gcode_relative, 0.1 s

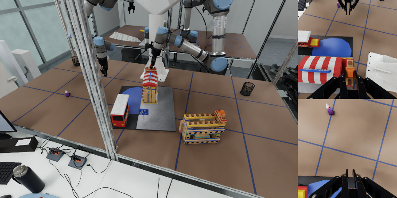R 398 -354 155, -1 0 -100, -98 -22 1, 20. L 291 41 240, 6 -25 -97, -98 -22 0, 31. Camera 1442 365 842, -75 -23 -62, -29 96 0

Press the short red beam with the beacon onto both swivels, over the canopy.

T1 G91 G1 X0.0 Y0.0 Z0.0 A0.0 B0.0 C0.0 S20.2
T2 G91 G1 X-0.2 Y1.5 Z-3.0 A-0.1 B0.4 C-0.4 S0.5
